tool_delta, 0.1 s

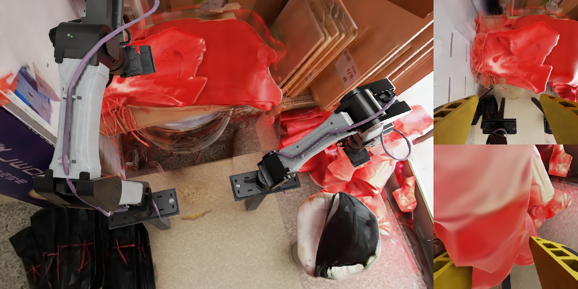R 504 1019 387, 28 96 9, 40 -3 -91, 71. L -221 580 436, -11 88 47, 98 0 21, 94. Camera 1313, 0 93 38, 100 0 0

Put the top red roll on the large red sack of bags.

R512490422499511504460 L500500500
